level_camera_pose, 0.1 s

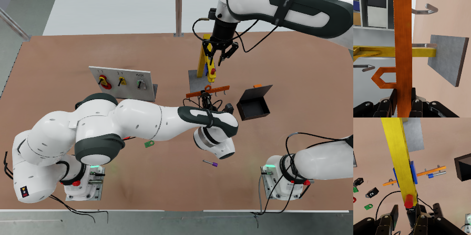R 156 552 457, -5 97 -25, 99 2 -12, 32. L 132 760 422, -18 26 95, 9 96 -25, 25. Camera 935, -1 93 36, 100 1 0
R539638364495597475599502488032 L533690355482526595509596475025

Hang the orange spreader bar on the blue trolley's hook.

L534685358488512599504599489000
